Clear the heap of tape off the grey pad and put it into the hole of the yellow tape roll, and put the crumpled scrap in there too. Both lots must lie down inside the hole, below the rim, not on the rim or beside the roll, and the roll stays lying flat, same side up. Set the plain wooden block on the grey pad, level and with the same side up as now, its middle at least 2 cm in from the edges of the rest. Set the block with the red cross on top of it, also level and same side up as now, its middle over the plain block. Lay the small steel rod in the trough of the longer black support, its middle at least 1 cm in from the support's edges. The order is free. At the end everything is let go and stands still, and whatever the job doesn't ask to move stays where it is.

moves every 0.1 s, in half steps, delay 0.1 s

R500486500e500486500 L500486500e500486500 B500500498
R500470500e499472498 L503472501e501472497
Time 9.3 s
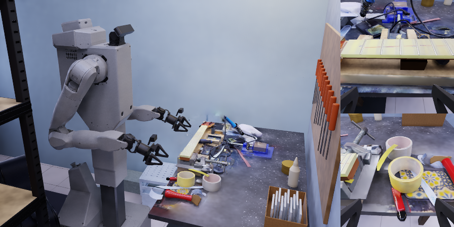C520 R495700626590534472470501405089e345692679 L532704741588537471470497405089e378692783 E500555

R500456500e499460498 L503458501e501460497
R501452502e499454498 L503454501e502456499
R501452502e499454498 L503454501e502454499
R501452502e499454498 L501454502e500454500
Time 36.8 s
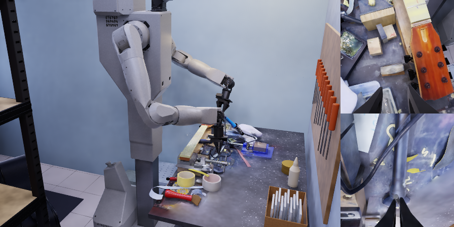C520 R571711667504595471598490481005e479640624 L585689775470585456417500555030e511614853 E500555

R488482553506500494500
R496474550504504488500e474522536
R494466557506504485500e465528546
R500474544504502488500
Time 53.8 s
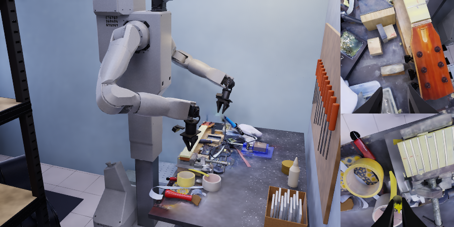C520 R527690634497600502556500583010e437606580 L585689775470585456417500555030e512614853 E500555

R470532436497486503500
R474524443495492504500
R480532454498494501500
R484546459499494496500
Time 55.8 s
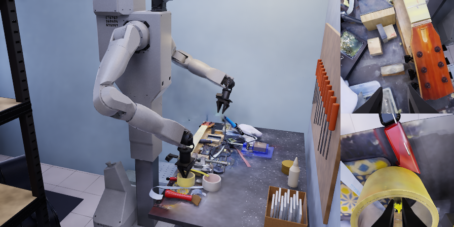C520 R520720614500600500546500589010e433609582 L585689775470585456417500555030e512614853 E500555

hold
R501498502500500500514
R501498502500498500507
hold
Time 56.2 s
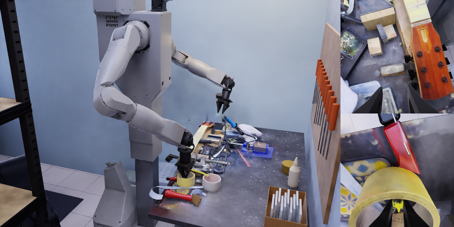C520 R520721614500600500546500589016e433609583 L585689775470585456417500555030e512614853 E500555

hold
hold
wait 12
R500478500
R500458500
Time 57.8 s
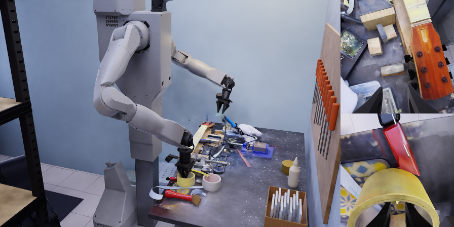C520 R520721615500600500545500589017e433609582 L585689775470585456417500555030e512614853 E500555

R508422506501508502500
R519396506501514504500
R546392524506524504500
R560402541507532508500
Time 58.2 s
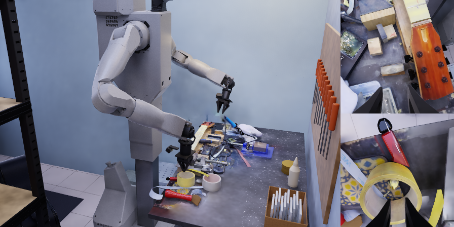C520 R520708617496600502551501586017e433606580 L585689775470585456417500555030e512614853 E500555

R562430553510532509500
R560450560513528506500
R546468550510522505500
R543474545509522508500
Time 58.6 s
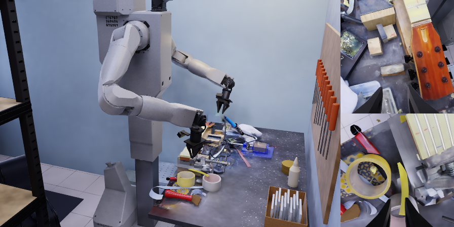C520 R531695626490599510568499573017e440609582 L585689775470585456417500555030e512614853 E500555

R548476547511526509500
R548478543510522505500
R551480546510522505494
R549484551513528508494
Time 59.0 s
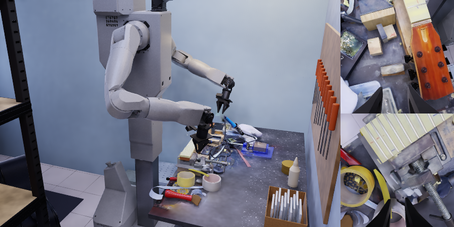C520 R539692635487597518579499562016e448615586 L585689775470585456417500555030e512614853 E500555

R542488543511524507500
R545488550512522504500
R546490554513526506500
R543492545512522504500
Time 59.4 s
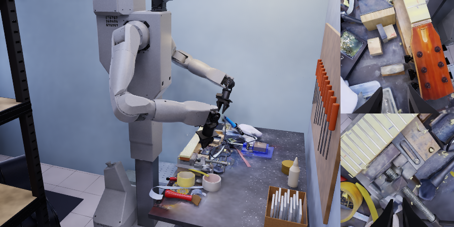C520 R546691644486595528588499547011e454620591 L585689775470585456417500555030e512614853 E500555

R543496551514522504500
R546498554515526506500
R541500545512522504500
R540502556514522504495
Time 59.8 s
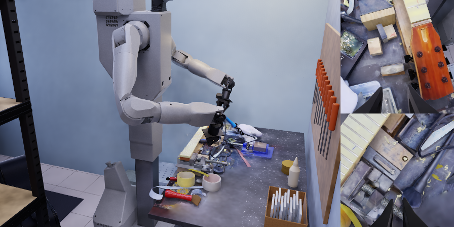C520 R555691653488592538595499531011e460626597 L585689775470585456417500555030e512614853 E500555

R543504559516526503495
R541506554513524502500e524520532
R533514559514520504496e519522536
R535514560514522504500
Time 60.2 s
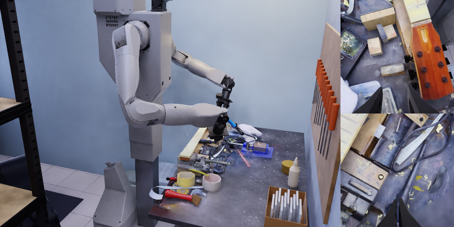C520 R563692663494587548599498516001e464631604 L585689775470585456417500555030e512614853 E500555

R541514558515524501500
R535518566515522501500
R531524566515520501500
R531528566515522501500
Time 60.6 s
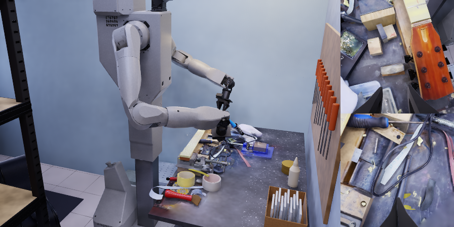C520 R571696674502583556600497500000e467637612 L585689775470585456417500555030e512614853 E500555

R518518547511514502500
R512518542509510501500
R515520539507512502500
R519524536506512500500
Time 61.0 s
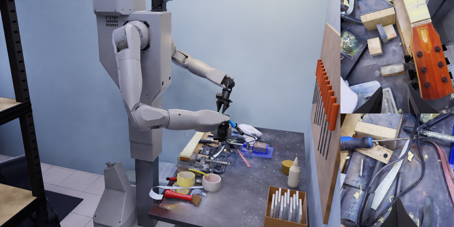C520 R576700683508578561599498490000e468641620 L585689775470585456417500555030e512614853 E500555

R511520539509508501500
R507514533507508502500
R505508520504506501500
R504506513
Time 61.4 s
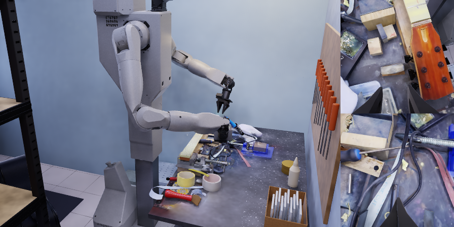C520 R578704690512576564599498484000e469644626 L585689775470585456417500555030e512614853 E500555

R505506509
R503508509503504501500
R504504513
R503506514
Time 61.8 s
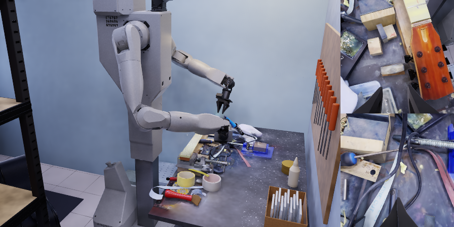C520 R580706692513575564598498482000e469645628 L585689775470585456417500555030e512614853 E500555

R503508514502502499500
R501504508
R497500505
hold
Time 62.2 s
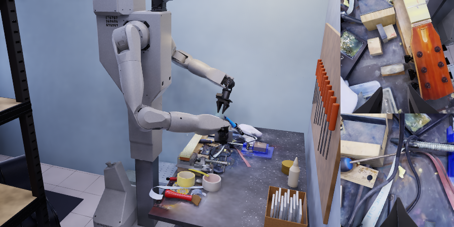C520 R580708694515575565598498480000e470646630 L585689775470585456417500555030e512614853 E500555

hold
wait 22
R506512504
R513526508503498501500
R525542519503496503514
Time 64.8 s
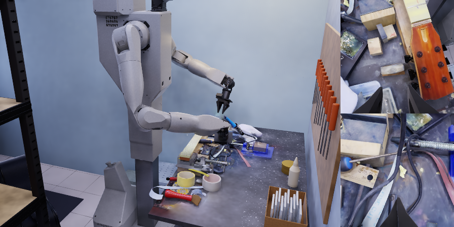C520 R580710694514574565598499480000e471646631 L585689775470585456417500555030e512614853 E500555

R532546525503496501507
R529522524502496499505
R519508532502498499509
R513504533500498500512
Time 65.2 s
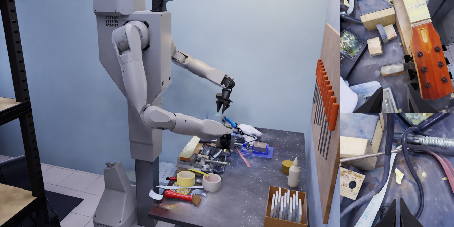C520 R584718698511573567598501482006e476647637 L585689775470585456417500555030e512614853 E500555

R509506527500498500508
R508504529502498499507
R510502524501498497506
R508504518
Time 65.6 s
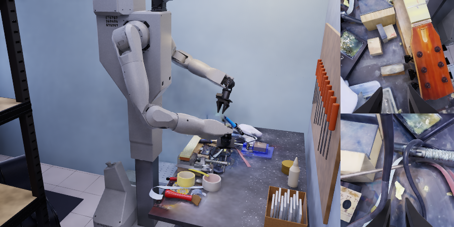C520 R585720704510573568599501484018e479647641 L585689775470585456417500555030e512614853 E500555

R508500516
R506498511
R507500508
R507504508
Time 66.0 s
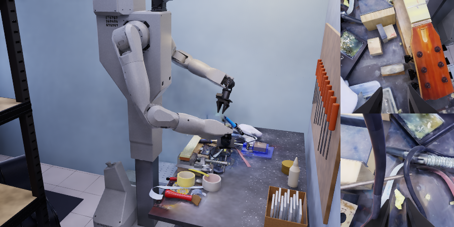C520 R585721706510573568599501484020e480647643 L585689775470585456417500555030e512614853 E500555

R506506511
R506504511
R506498504
R504494501
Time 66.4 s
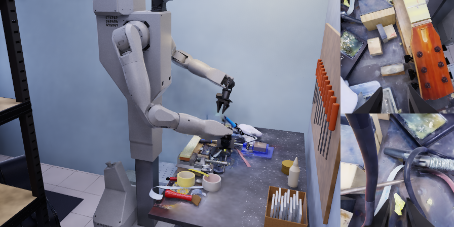C520 R585723708510573568599501484020e481647644 L585689775470585456417500555030e512614853 E500555

R506494498
R504494499
R504494499
R504494499
R502496499
R502496499
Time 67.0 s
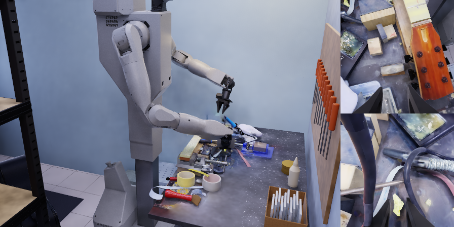C520 R586723708510573568599501484020e481647644 L585689775470585456417500555030e512614853 E500555

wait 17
R500502500
R499508498
R499508498
R500508500
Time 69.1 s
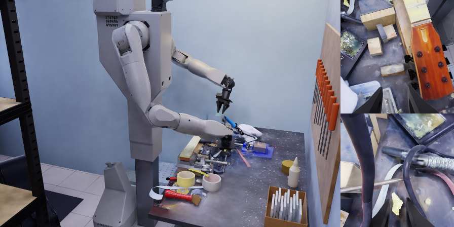C520 R586724707511573568599500484020e481647645 L585689775470585456417500555030e512614853 E500555

R501510502
R501506502
hold
hold
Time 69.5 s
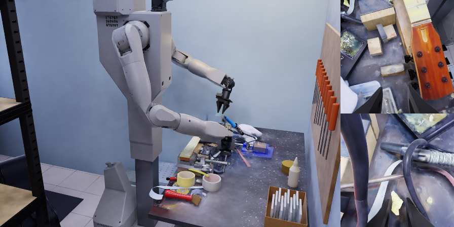C520 R586726707511573568599500484020e482647645 L585689775470585456417500555030e512614853 E500555

R499498503500500500495
R499498503500500500495
R499498503500500500492
R501498502500500500493
